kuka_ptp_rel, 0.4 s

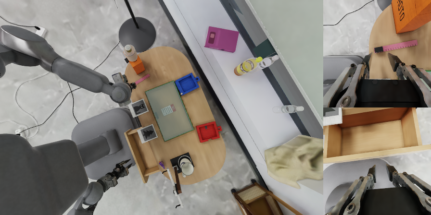R joints -106 60 -6 100 36 -6 37, 66 -183 -20, 42 0 -91, 0 -100 1, 31. L joints 50 -46 24 -100 -110 -46 -88, 284 322 63, 2 37 -93, 100 -2 1, 46. Camera 411 54 841, 2 6 -100, 93 -37 0

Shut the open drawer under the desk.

R: PTP_REL {A1 1.81, A2 0.79, A3 0.03, A4 -2.33, A5 0.25, A6 -0.06, A7 -1.12}
R: GRIP(32.1)
L: GRIP(46.1)
